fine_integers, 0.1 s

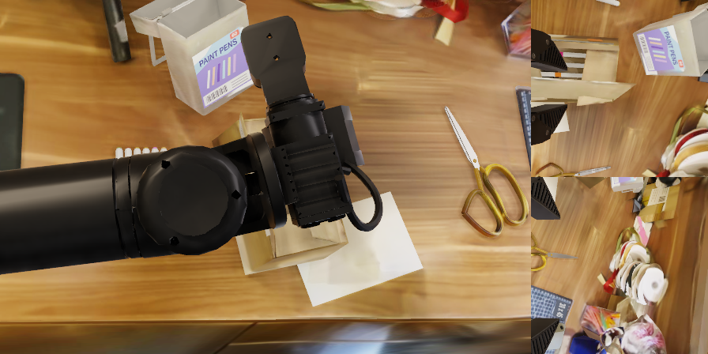R 374 -461 270, 76 27 -59, 35 -93 3, 108. L 421 -55 186, 30 -29 -91, 14 -93 34, 41. Camera 146 193 863, 34 -26 -90, -10 -96 25
37415,-46112,27023,-26402,-5083,-13495,10780,42052,-5468,18603,27721,2777,3992,4092

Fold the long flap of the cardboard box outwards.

37415,-46112,27023,-26402,-5083,-13495,10780,42320,-6067,18515,27755,2688,3818,4016
